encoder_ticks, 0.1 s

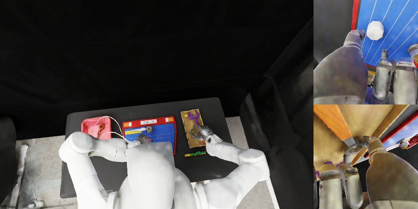R joints 66 -56 -24 77 -68 -40 4, 421 -294 20, 21 46 -86, -92 39 -2, 41, tips -53 -69 198, -49 -120 198, -26 -77 96, -8 -80 90, 10 -87 79. L joints 105 -27 -55 108 -93 -13 -32, 334 46 72, -1 1 -100, 89 -46 -1, 57, tips -53 63 196, -52 129 197, -25 79 99, -6 81 93, 14 87 83. Camera 62 -8 1295, 43 -3 -90, -9 -100 -1
2797,1407,1778,2921,1269,1598,2096,41,-53,-69,198,-49,-120,198,-26,-77,96,-8,-80,90,10,-87,79,3245,1746,1422,3276,993,1898,1685,57,-53,63,196,-52,129,197,-25,79,99,-6,81,93,14,87,83

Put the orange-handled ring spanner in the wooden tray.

2791,1413,1779,2912,1273,1595,2101,0,-53,-69,198,-49,-120,198,-26,-77,96,-8,-80,90,10,-87,79,3242,1744,1424,3276,991,1901,1685,59,-53,64,196,-52,129,197,-25,79,99,-6,81,93,14,87,83
